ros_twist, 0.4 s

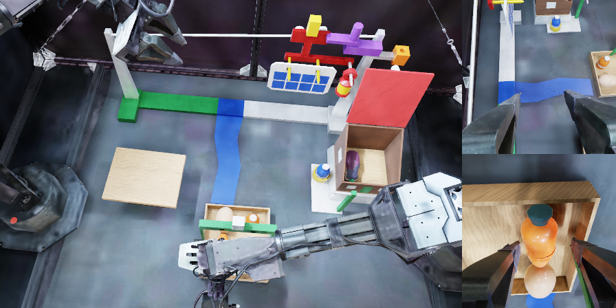R -73 46 37, 21 3 -98, -2 100 2, 48. L 230 150 318, 0 -76 -65, -100 -1 1, 41. Camera -230 25 838, 44 2 -90, 9 -100 2

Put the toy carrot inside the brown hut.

right_twist: {linear: {x: 0.001, y: -0.001, z: 0.001}, angular: {x: 0.01, y: 0.01, z: 0.01}}
right_gripper: {position: 0.040}
left_twist: {linear: {x: 0.000, y: 0.000, z: 0.000}, angular: {x: 0.00, y: 0.00, z: 0.00}}
left_gripper: {position: 0.041}
